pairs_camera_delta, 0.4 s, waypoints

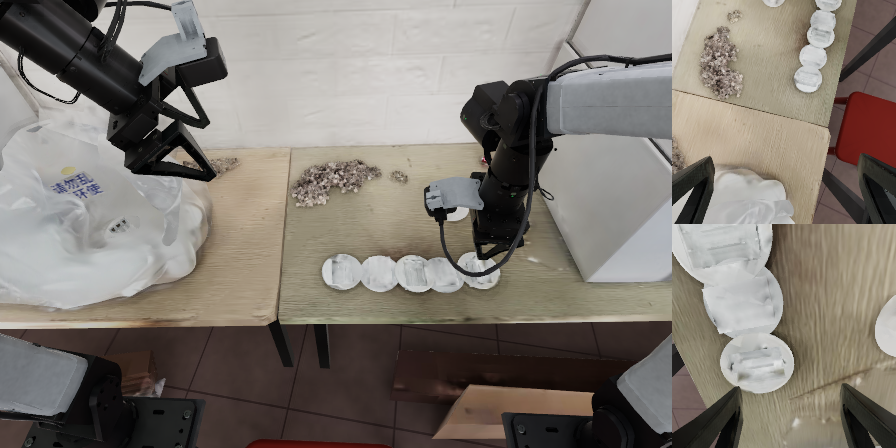R 227 19 601, 1 62 79, 10 -79 61, 66. L -157 -95 446, 53 41 74, 28 74 -61, 97. Camera 552, -2 -62 -78

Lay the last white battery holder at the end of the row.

R: position x=-11 y=-70 z=+51 rotation rx=-0.6 ry=+22.0 rz=+26.9 grip=-1 | L: position x=+0 y=+0 z=-1 grip=+1
